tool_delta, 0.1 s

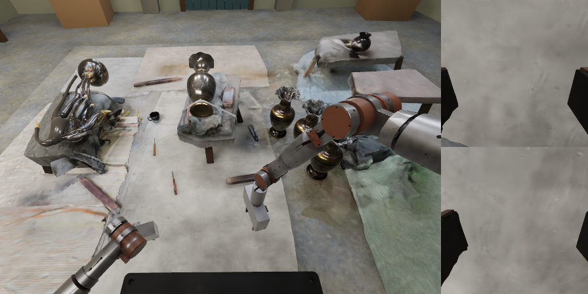R 125 833 343, 0 100 -1, 24 -1 -97, 72. L -302 838 262, -8 98 18, 94 1 33, 72. Base. Camera 959, 0 75 66, 100 0 0

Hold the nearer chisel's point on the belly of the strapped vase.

R500500500500500500500 L500500500500500500500 B510499498
